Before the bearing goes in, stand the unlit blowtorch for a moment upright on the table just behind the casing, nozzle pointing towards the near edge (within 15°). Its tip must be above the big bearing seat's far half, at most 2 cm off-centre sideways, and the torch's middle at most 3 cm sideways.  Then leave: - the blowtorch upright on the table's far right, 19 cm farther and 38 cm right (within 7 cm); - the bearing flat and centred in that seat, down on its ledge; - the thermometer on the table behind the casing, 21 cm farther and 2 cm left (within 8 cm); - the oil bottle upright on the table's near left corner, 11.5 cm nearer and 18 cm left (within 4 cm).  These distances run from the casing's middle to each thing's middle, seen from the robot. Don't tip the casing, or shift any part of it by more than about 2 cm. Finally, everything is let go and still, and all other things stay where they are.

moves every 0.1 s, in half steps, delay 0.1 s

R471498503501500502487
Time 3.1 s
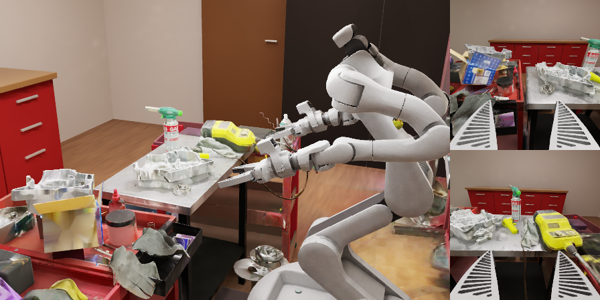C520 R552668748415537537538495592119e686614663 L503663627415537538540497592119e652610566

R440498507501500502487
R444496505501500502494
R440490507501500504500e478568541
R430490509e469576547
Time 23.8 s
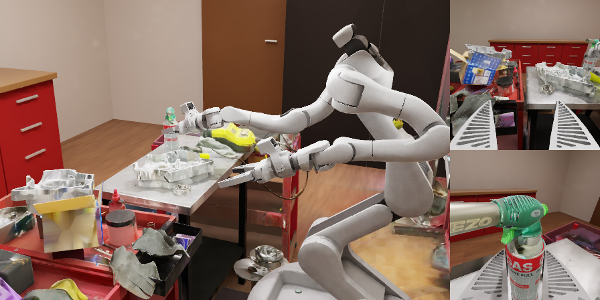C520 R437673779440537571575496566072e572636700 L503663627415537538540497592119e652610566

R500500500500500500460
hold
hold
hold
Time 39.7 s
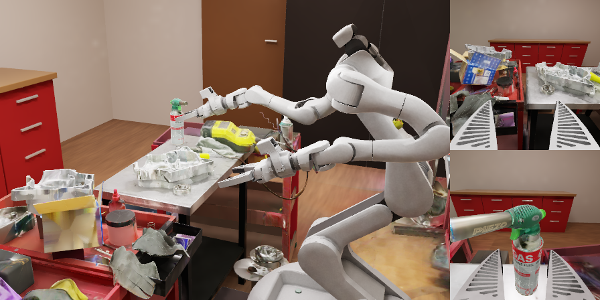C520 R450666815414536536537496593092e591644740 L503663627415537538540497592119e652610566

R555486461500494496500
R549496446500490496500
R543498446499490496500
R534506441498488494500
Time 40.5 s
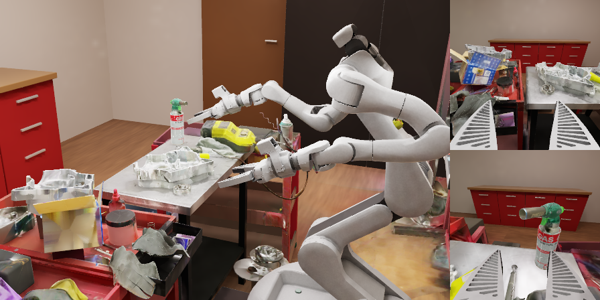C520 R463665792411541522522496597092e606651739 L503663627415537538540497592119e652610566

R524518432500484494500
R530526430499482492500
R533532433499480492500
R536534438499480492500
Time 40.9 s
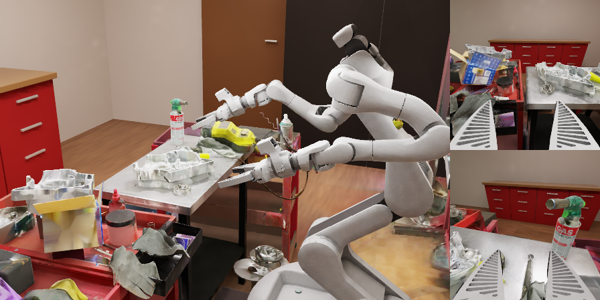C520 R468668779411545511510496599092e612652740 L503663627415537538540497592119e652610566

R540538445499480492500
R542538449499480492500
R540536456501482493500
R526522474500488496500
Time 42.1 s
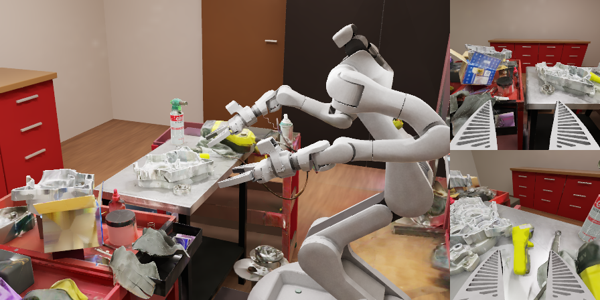C520 R483682764415553492487496599092e627651745 L503663627415537538540497592119e652610566

R507504497500496500500
R509506494
R509506496502496499500
R506502498
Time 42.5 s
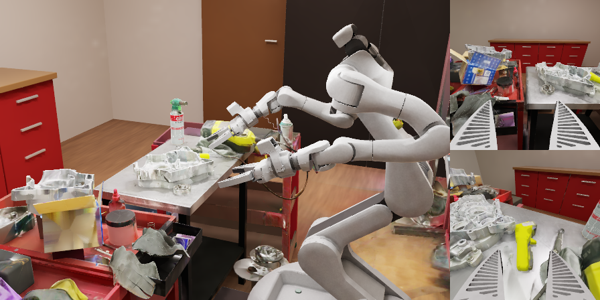C520 R484684763416553489485496599092e629650746 L503663627415537538540497592119e652610566

hold
hold
hold
hold
R488522498500498500460
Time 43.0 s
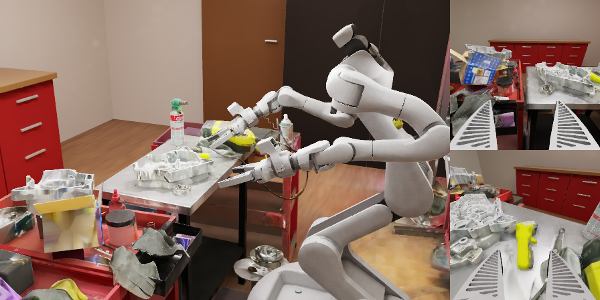C520 R485684763416553489484495599092e629650746 L503663627415537538540497592119e652610566

R480540497500496500460
R477540501498496501479
R484516502498498501505
R486512502
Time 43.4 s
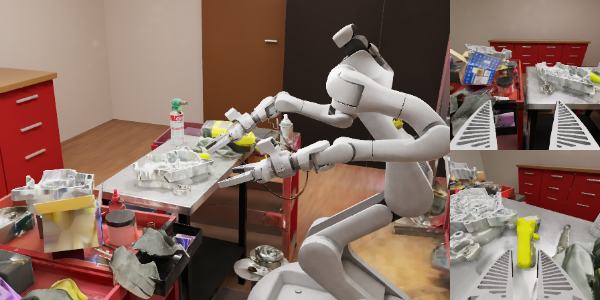C520 R482691762417554486481496598052e627651746 L503663627415537538540497592119e652610566

R485516500500498500500
R487518499
R488512503
R489510500501498502500
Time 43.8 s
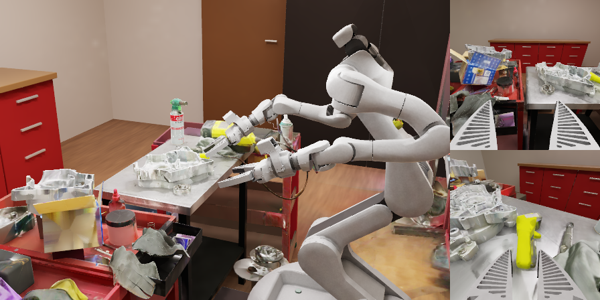C520 R480695762417554486480496598052e626651745 L503663627415537538540497592119e652610566

R489508500
R490506502
R492506501
R491506499
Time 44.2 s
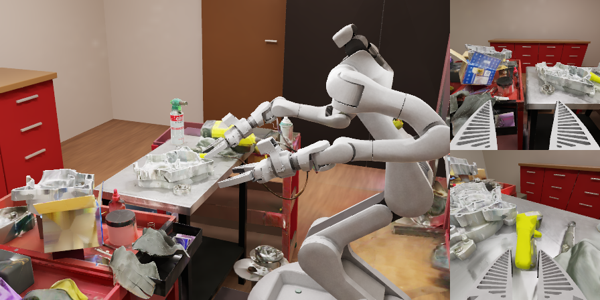C520 R479697762417554485480495598052e625651745 L503663627415537538540497592119e652610566

R491504499
R494500500
R496498500
R496498500
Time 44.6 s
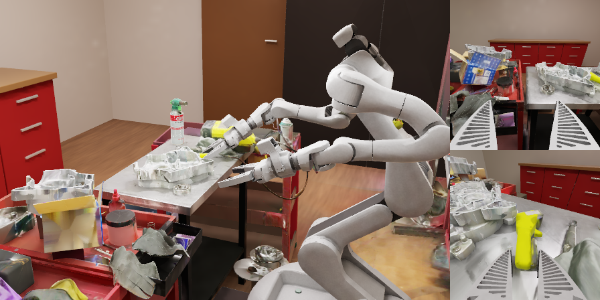C520 R478698762417554485480495598052e624651745 L503663627415537538540497592119e652610566

R496498501
R496498501
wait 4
R500500500500498500460
R500500500500498500460
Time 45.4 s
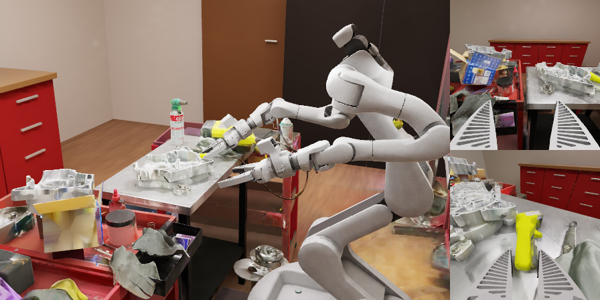C520 R478698762417553485479496598045e624651745 L503663627415537538540497592119e652610566

R501498502500500500464
R501500502500500500464
R501500502500500500464
hold
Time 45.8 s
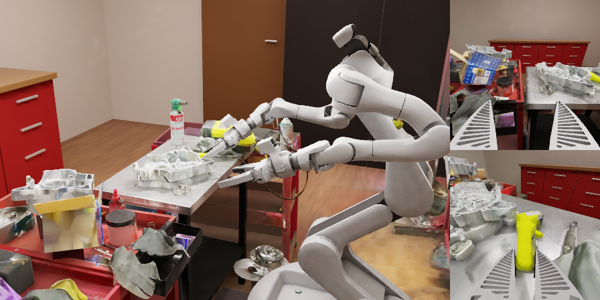C520 R478698762417553485479495598038e623650746 L503663627415537538540497592119e652610566

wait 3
R497468514
R493436526
R493396525
R494378511
R468390489501500497490
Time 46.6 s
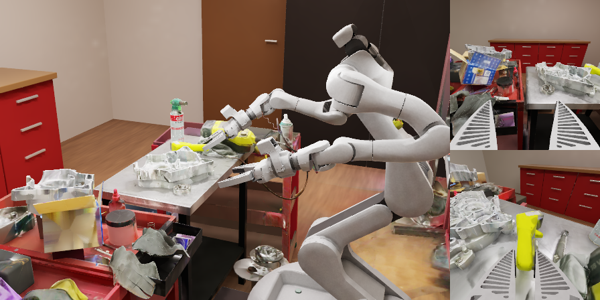C520 R477685765417554485479496598038e620648749 L503663627415537538540497592119e652610566

R438408475
R423442464500500496490
R423468464
R426486467500500496490
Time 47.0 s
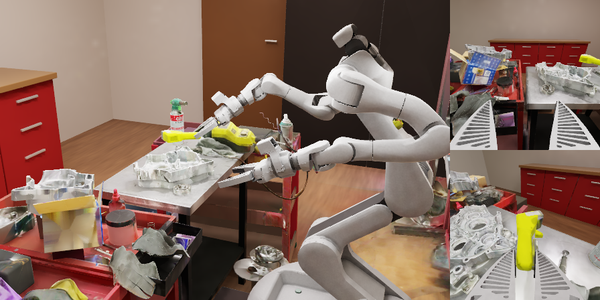C520 R465672759419557485479496598038e606643752 L503663627415537538540497592119e652610566

R446488479
R446486479501502497490
R438494475502502495490
R429492464502500495490
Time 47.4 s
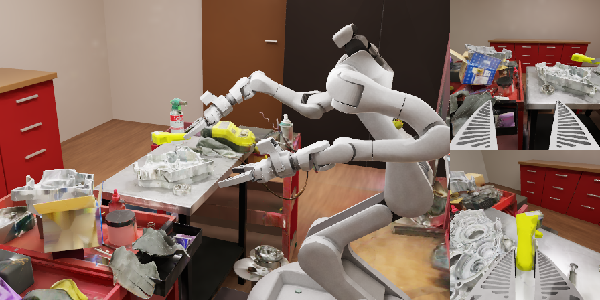C520 R455673754421560485479496598038e593640749 L503663627415537538540497592119e652610566

R446486479
R447488476501500497490
R439496473500502496490
R429490464500502496490
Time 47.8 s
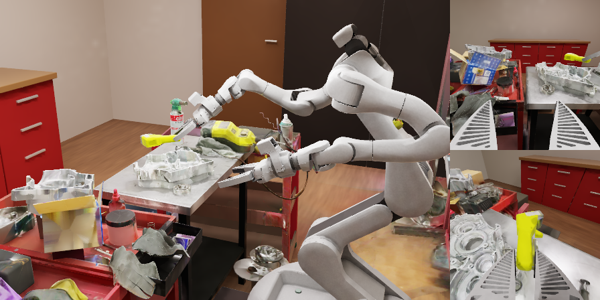C520 R444672749423563486479496598038e582635745 L503663627415537538540497592119e652610566

R446488472
R446488472501500497490
R437492472502500495490e438448475
R426486461
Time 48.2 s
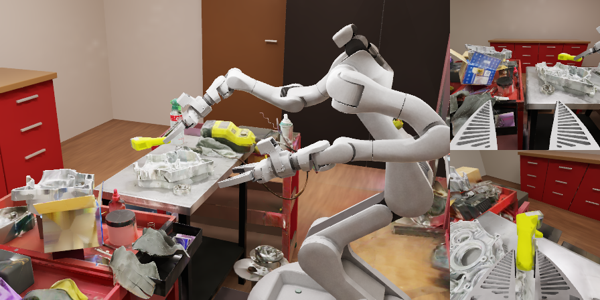C520 R435673745426566487480496598038e572629740 L503663627415537538540497592119e652610566

R442478474500500500490
R448500473501500497490
R446526474
R443530465501498497490
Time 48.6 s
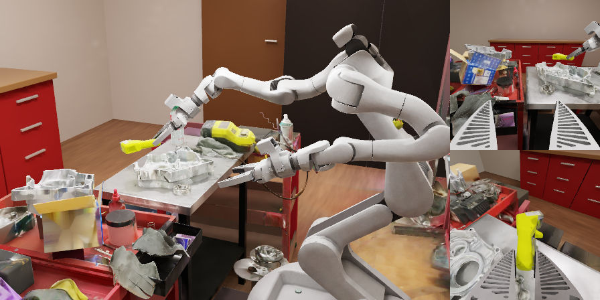C520 R423676740428568488480496598038e561619732 L503663627415537538540497592119e652610566

R464534476
R483530485
R495536493
R498534494
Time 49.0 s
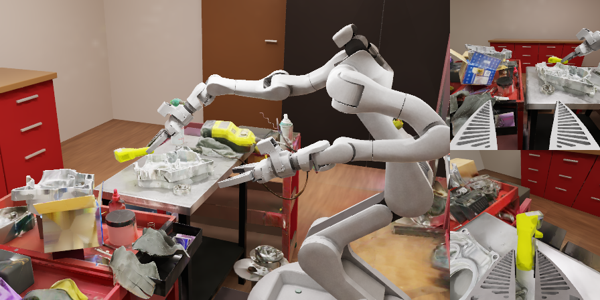C520 R419682738428568488480496598038e556614726 L503663627415537538540497592119e652610566

R500528494
R500520494
R498516494
R500516494
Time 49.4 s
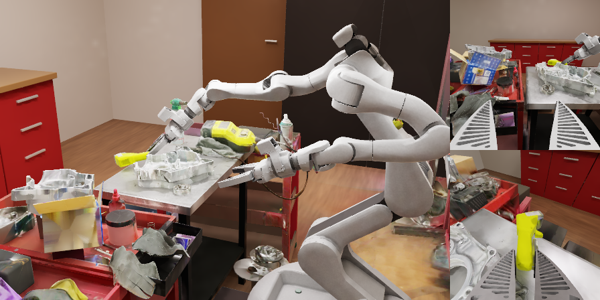C520 R419688738428568488480496598038e556614724 L503663627415537538540497592119e652610566

R498510494
R496502495
R496504495
R496504495
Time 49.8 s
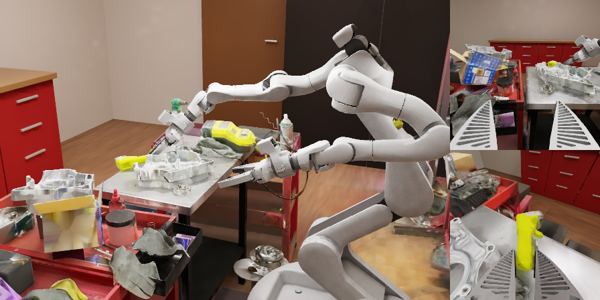C520 R419691737428569488480496598038e556613723 L503663627415537538540497592119e652610566

R496506495
R496502495
R498498494
R499498496
